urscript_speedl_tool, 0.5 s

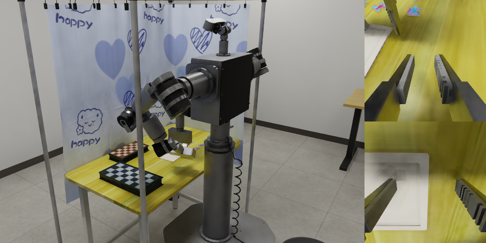R -13 870 1818, 0 100 -1, 86 -1 -51, 56. L 27 840 1708, 27 61 74, 94 0 -34, 20. Camera 901, 0 34 94, 100 0 0

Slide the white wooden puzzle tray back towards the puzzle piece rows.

speedl(in_tool([-0.001, -0.006, -0.023, 0.00, 0.01, 0.00]), a=5) # right
rq_move(2) # right
speedl(in_tool([0.000, 0.000, 0.000, 0.00, 0.00, 0.00]), a=5) # left
rq_move(190) # left
